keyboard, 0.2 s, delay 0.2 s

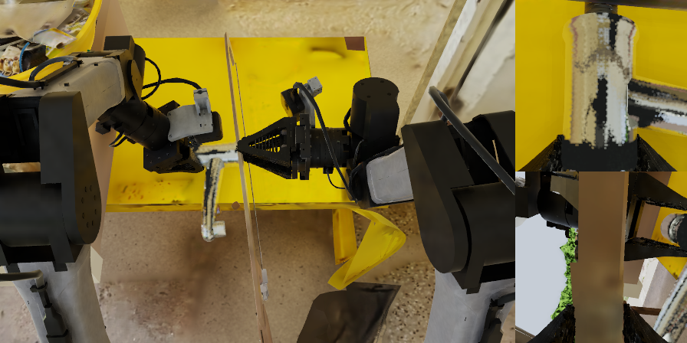R -22 588 363, -100 6 2, 6 98 16, 33. L -112 685 409, 51 86 4, 11 -2 -99, 42. Camera 709, -1 87 49, 100 1 0

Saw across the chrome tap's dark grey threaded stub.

R> a5 r1 w29 i1 x33 L> x42
